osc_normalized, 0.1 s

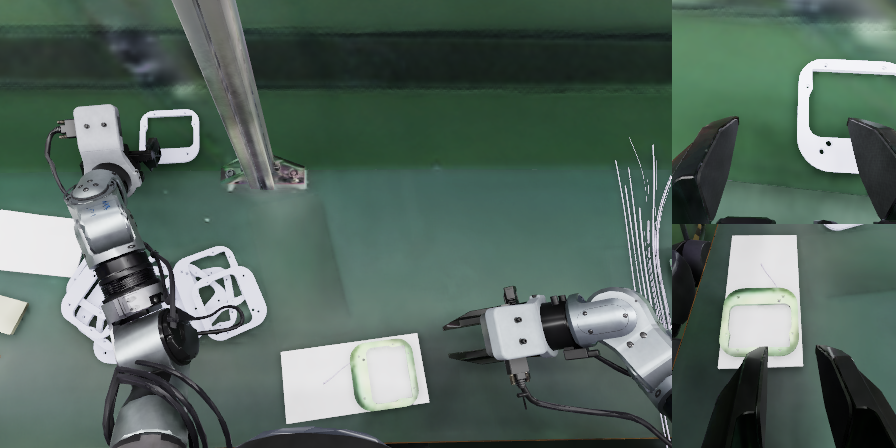R 175 -146 111, -14 77 -63, 99 15 -3, 25. L 439 296 29, 75 11 -65, 13 -99 -1, 63. Camera 151 13 700, 26 -3 -97, 3 -100 3

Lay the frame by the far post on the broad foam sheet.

[0.000, 0.000, 0.000, 0.000, 0.000, 0.000, 0.36, -0.002, 0.001, 0.000, 0.001, -0.004, -0.002, -0.55]
